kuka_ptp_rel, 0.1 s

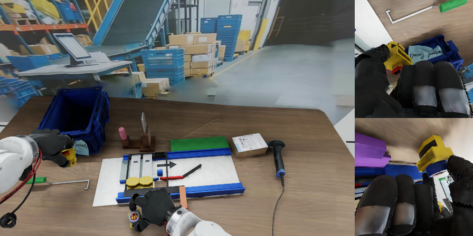R joints -93 -71 41 -92 -63 0 -6, 290 117 46, -20 79 -58, -97 -26 -1, 30, tips -16 -120 191, -12 -167 192, -19 -128 102, 4 -122 105, 16 -120 95. L joints 63 -6 -36 -116 20 27 -17, 430 334 171, 5 -21 -98, 94 33 -2, 42, tips -25 108 195, -26 166 200, -21 118 118, -1 113 120, 10 115 110. Camera 85 -14 684, 70 -1 -71, -2 -100 -1

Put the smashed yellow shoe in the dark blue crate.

R: GRIP(17.0)
L: PTP_REL {A1 -3.21, A2 -3.97, A3 -0.96, A4 5.65, A5 1.53, A6 -3.42, A7 -3.54}
L: GRIP(29.5)
